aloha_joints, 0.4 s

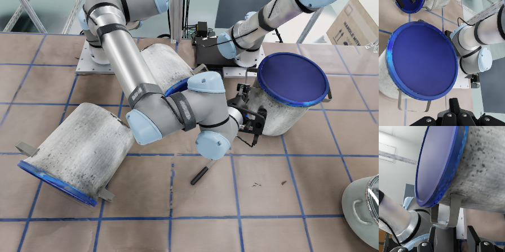R joints 118 -39 43 -42 -36 -72, 429 242 246, -78 51 -36, 44 3 -90, 41. L joints -51 -123 -32 -161 92 121, 443 563 450, -59 -43 -69, -77 4 63, 1. Camera 867 4 795, -49 6 -87, 2 100 6
[-0.891, -2.147, -0.557, -2.806, 1.606, 2.107, 0.01, 2.057, -0.682, 0.756, -0.739, -0.629, -1.256, 0.46]

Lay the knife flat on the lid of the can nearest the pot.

[-0.891, -2.147, -0.557, -2.806, 1.606, 2.107, 0.00, 1.983, -0.653, 0.856, -1.125, -0.813, -1.635, 0.46]
